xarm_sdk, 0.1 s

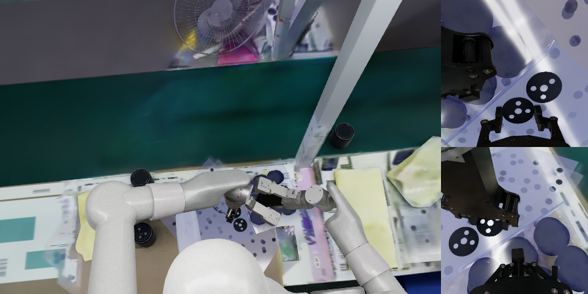R 369 -124 25, 22 71 -67, 96 -29 0, 0. L 346 -54 15, 1 -1 -100, -88 48 -1, 45. Camera 33 -3 1293, 40 -2 -92, -9 -100 -2
right.set_servo_cartesian([368.6, -123.8, 25.1, 179.7, -47.9, 73.4])
right.set_gripper_position(0)
left.set_servo_cartesian([346.4, -54.1, 14.6, -179.4, 0.0, -118.5])
left.set_gripper_position(547)

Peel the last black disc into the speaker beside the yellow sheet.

right.set_servo_cartesian([367.6, -123.9, 23.1, 180.0, -47.7, 73.1])
left.set_servo_cartesian([346.8, -53.0, 21.2, -179.4, 0.0, -118.5])
left.set_gripper_position(468)
